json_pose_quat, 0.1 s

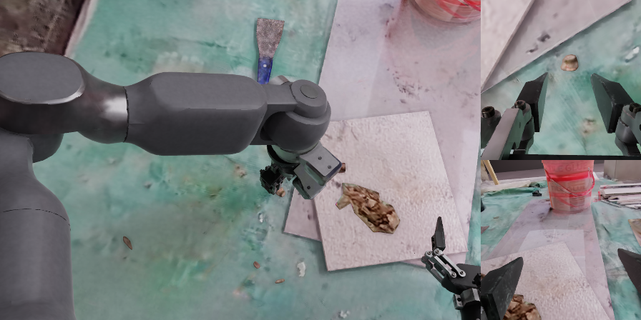R 417 -216 193, 95 14 -26, 15 -99 0, 88. L 449 88 37, 0 -1 -100, -87 50 0, 41. Camera 93 59 1028, 36 11 -93, 30 -96 0
{"right": {"position": [0.417, -0.216, 0.193], "rotation": [0.045, -0.793, -0.059, -0.605], "gripper": 0.088}, "left": {"position": [0.449, 0.088, 0.037], "rotation": [0.002, 0.501, -0.866, 0.002], "gripper": 0.041}}

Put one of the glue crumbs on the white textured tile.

{"left": {"position": [0.448, 0.088, 0.034], "rotation": [-0.003, 0.491, -0.871, 0.000], "gripper": 0.033}}
